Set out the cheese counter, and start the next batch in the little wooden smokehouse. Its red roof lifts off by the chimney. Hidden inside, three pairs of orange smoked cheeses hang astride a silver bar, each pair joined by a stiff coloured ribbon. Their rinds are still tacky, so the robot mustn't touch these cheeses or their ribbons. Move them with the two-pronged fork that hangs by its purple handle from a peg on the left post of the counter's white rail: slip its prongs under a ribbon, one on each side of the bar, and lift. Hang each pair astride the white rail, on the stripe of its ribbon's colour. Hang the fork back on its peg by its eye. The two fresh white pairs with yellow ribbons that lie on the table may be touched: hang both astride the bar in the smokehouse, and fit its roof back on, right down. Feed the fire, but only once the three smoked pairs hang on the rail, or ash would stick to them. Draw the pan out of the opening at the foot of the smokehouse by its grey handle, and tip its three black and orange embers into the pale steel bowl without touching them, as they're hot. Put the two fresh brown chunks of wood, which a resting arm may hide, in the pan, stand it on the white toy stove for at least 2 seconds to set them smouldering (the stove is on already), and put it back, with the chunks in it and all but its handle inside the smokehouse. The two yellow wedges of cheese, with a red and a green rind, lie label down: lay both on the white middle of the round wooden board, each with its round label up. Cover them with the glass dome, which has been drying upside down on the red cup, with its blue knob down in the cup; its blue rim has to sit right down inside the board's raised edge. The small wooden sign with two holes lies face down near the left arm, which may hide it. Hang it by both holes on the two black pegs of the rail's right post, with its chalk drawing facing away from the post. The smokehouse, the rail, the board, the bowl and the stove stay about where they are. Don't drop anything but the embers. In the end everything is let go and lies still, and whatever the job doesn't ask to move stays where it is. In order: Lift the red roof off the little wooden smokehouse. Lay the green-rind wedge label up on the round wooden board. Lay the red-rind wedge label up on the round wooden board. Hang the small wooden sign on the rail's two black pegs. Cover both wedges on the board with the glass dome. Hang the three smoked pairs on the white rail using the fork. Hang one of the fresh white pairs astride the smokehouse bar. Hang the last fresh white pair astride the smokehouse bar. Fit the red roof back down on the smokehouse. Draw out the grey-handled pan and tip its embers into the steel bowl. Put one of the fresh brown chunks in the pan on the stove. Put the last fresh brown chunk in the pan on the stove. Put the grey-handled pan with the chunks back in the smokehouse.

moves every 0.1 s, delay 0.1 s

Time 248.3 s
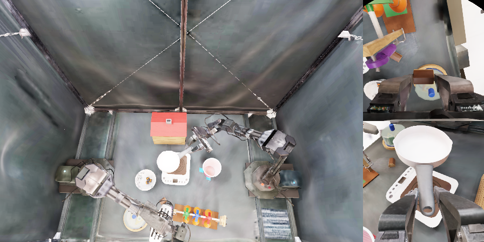C565 R512769335425542449449512585019 L477773252487599506535499594035

R522536512506494503490
R520534509505495502490
R514524503501497500490
R509523498
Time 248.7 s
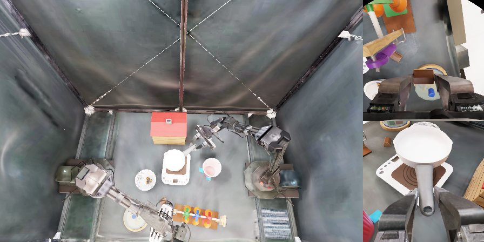C565 R518778341426544448443500582019 L477773252487599506535499594035

R506523495498498499490
R505523495497499499490
R505520495497500499490
R505518495497500499490
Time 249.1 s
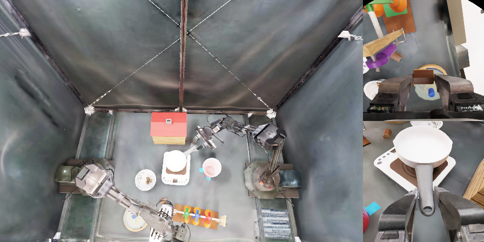C565 R519784341427544447441499580019 L477773252487599506535499594035

R505514495497501498490
R504513495497501498490
R504514495497501498490
R505512494496500498490
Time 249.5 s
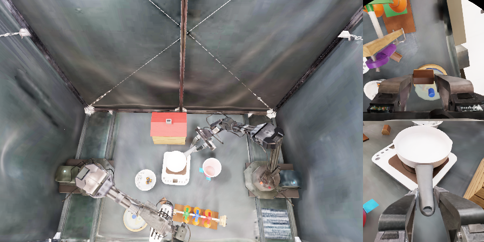C565 R520787341427544447441498580019 L477773252487599506535499594035

R504512494496500499490
R504513493497500499490
R504510494497500499490
R504507495497501499490
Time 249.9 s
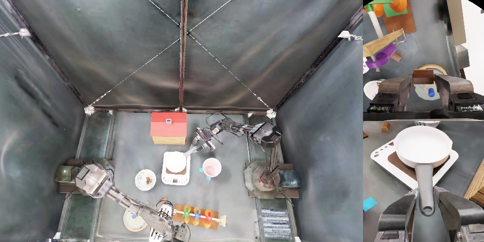C565 R520789341428544447440498580019 L477773252487599506535499594035

R505507494496501498490
R504506494497501498490
R505506494497500498490
R505506494497500498490
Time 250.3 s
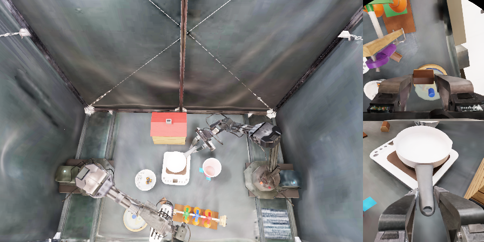C565 R519790342427544447441498580019 L477773252487599506535499594035

R503505495497500499490
R502503496
R501501498
hold
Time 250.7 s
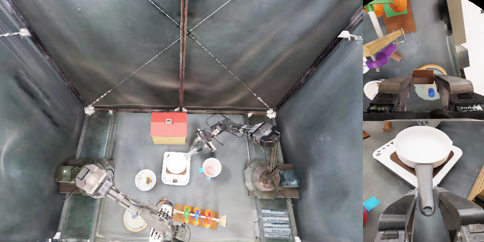C565 R520791340428544446441501581019 L477773252487599506535499594035

hold
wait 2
R500500500500500500532 L500491512498498502490
R500500500500500500532 L499481523495497504490
R500500500500500500522 L500476533494495505490
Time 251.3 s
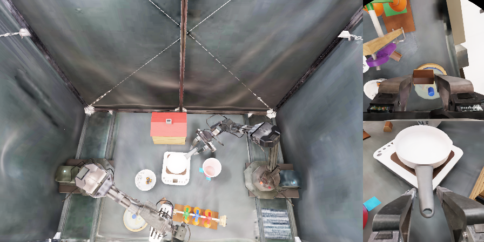C565 R521791340428543446441502581036 L477771253486599504534501594035

R500500500500500500505 L503482541495495504490
L504489542496497504490
L505494542496498503490
L505499542498498503490
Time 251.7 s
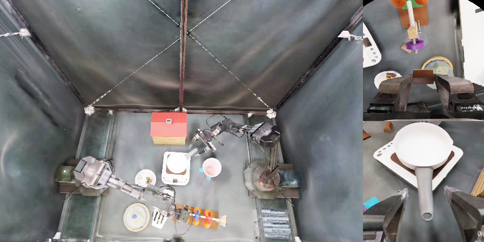C565 R521791340428543446441502581049 L478765266482598498530508595035

L507503542499498502490
L507506543
L504505529
L506507530
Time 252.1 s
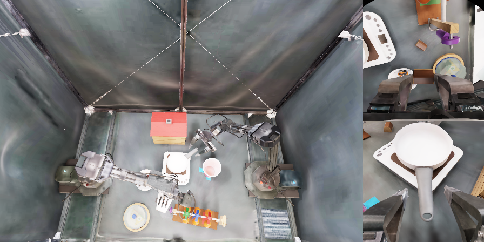C565 R521791340428543446441502581049 L480765278480598496529510595035

L508509533
L510511540
L507511531
L509514530
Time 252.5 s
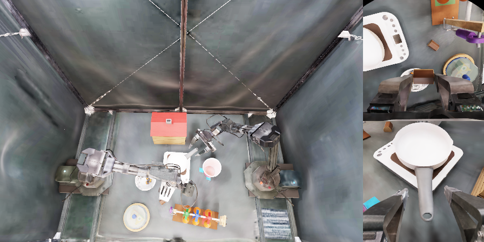C565 R521791340428543446441502581049 L484766290482598496528510595035

L511517531501502501490
L514519537
L512515529
L515515529502500500490
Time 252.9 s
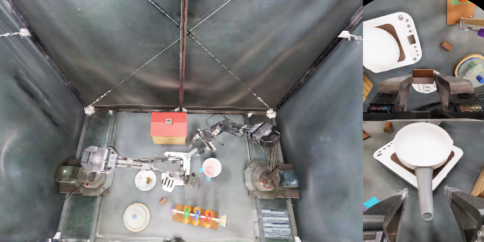C565 R521791340428543446441502581049 L487770301482598497530509595035

L519517530502501499490
L522520535502502498490
L516516527
L516516527503501499490
